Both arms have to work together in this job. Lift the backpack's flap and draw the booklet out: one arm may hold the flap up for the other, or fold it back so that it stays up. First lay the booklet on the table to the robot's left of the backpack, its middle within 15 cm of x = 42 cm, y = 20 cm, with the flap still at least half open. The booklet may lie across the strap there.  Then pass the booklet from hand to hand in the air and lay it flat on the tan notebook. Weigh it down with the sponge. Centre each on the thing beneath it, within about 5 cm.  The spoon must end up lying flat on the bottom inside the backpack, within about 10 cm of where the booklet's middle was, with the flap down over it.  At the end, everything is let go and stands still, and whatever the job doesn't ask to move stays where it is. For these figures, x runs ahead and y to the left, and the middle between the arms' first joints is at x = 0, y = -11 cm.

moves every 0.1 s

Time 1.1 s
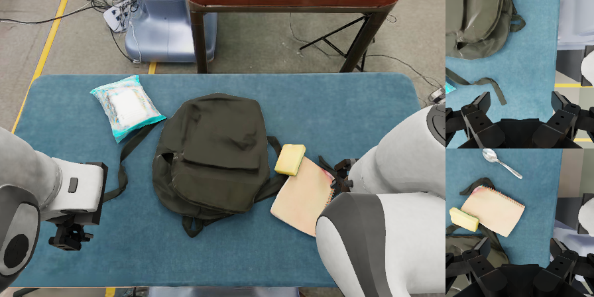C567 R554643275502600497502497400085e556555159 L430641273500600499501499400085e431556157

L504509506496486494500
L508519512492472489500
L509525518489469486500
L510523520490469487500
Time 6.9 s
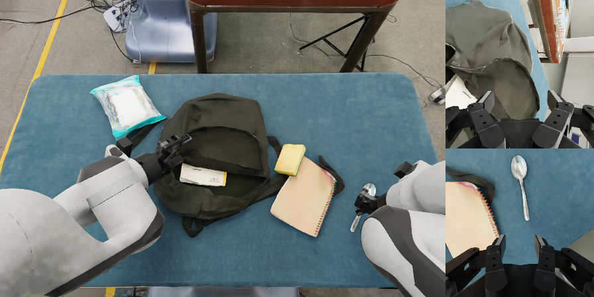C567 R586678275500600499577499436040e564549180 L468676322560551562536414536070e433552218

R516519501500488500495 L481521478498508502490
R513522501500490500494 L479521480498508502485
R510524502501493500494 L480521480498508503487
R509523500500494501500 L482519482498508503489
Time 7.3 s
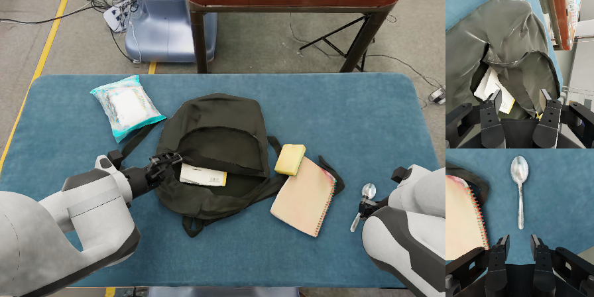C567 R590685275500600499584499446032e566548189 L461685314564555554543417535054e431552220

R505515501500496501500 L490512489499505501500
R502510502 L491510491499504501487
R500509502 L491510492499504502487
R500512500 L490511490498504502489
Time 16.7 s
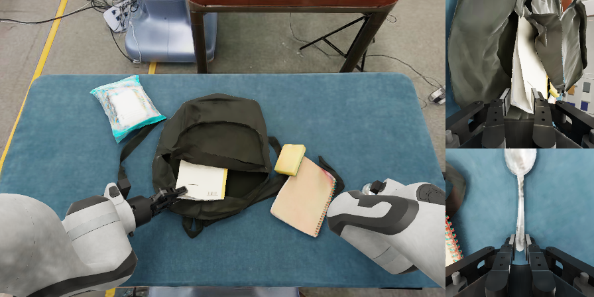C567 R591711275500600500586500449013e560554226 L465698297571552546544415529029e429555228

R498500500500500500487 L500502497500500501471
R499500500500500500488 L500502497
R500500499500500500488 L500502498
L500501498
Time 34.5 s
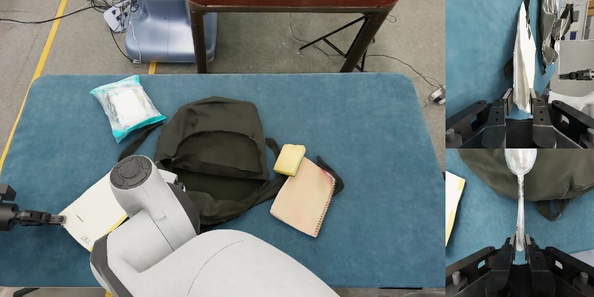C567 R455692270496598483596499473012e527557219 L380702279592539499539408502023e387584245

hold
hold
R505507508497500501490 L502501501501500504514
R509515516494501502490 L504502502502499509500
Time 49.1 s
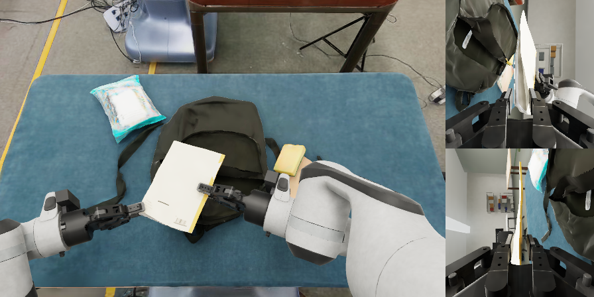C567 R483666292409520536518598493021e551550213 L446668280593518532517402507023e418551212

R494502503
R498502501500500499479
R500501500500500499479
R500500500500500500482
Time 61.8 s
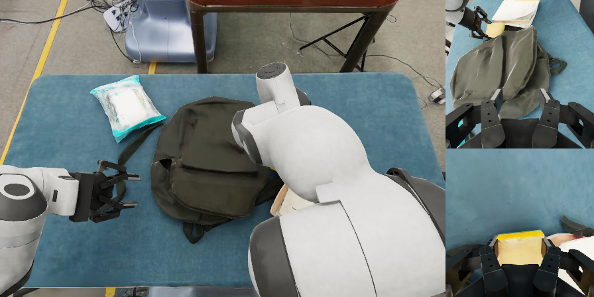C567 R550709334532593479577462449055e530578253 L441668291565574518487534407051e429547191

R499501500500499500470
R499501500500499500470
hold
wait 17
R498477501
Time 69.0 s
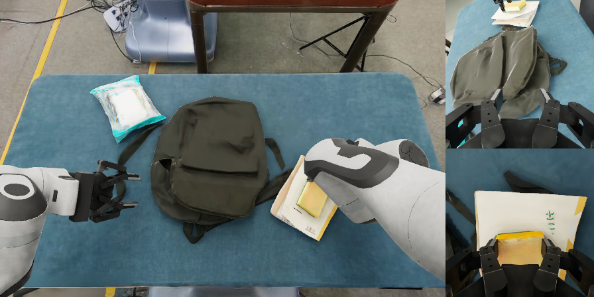C567 R565702303480597511584523451059e554554226 L441668291565574518487534407051e429547191

R499502499500500500523
R500501500500500500515
R500499500500500500506
hold
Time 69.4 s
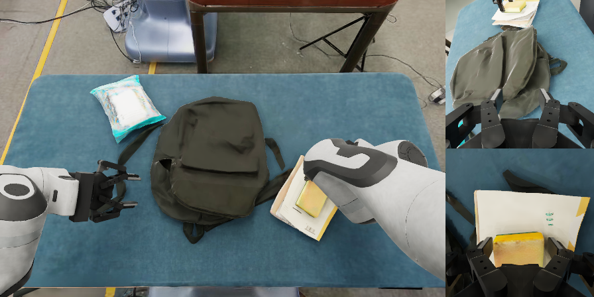C567 R565702303480597511584523451078e554554227 L441668291565574518487534407051e429547191

hold
hold
hold
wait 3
R500481500
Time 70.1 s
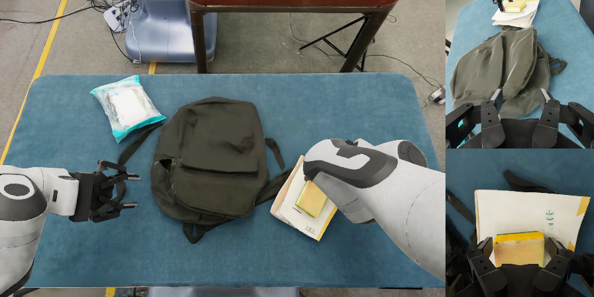C567 R565701303481597511584522451078e555554224 L441668291565574518487534407051e429547191

R500463500
R499450499
R500454497
R501478499
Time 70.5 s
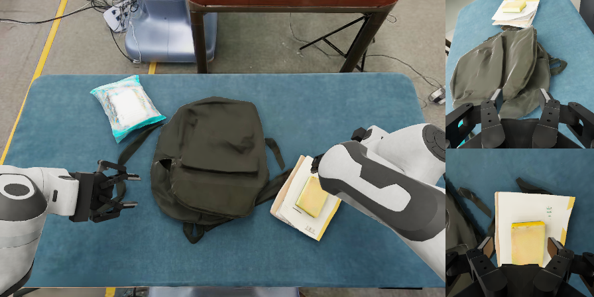C567 R565683303480597512584523451078e560549209 L441668291565574518487534407051e429547191

R501495500
R501505500
R501502502
R499499502
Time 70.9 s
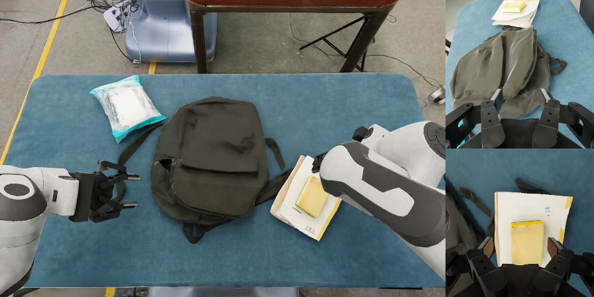C567 R565683303481598511584522451078e560549208 L441668291565574518487534407051e429547191

hold
hold
hold
hold
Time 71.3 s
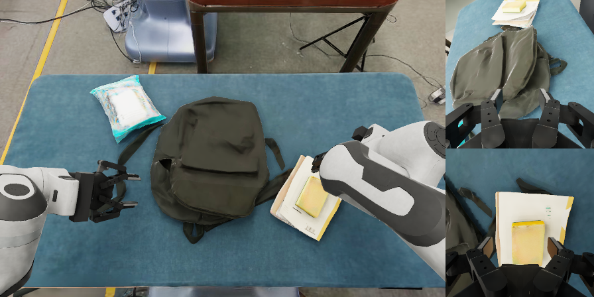C567 R565683303480597511584523451078e560549208 L441668291565574518487534407051e429547191

hold
hold
hold
hold
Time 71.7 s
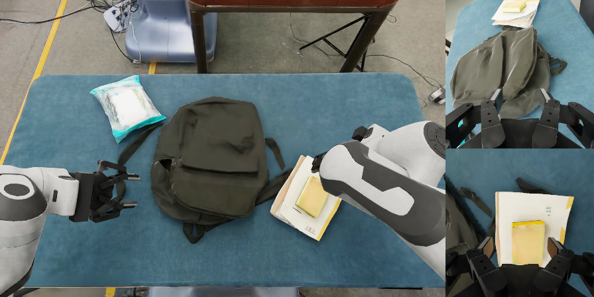C567 R565683303480597511584523451078e560549208 L441668291565574518487534407051e429547191

hold
hold
hold
hold
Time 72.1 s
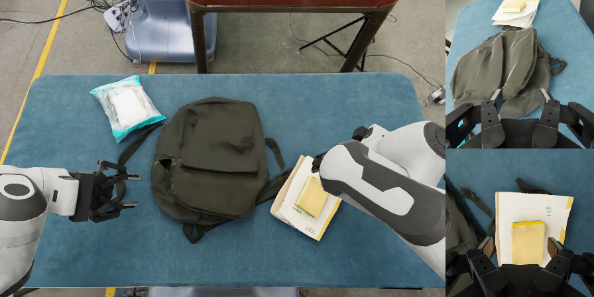C567 R565683303480597511584523451078e560549208 L441668291565574518487534407051e429547191

hold
hold
hold
hold
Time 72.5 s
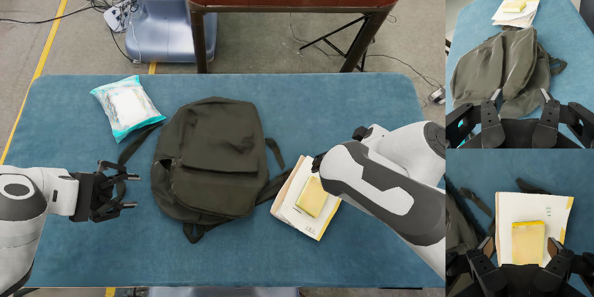C567 R565683303480597511584523451078e560549208 L441668291565574518487534407051e429547191

done
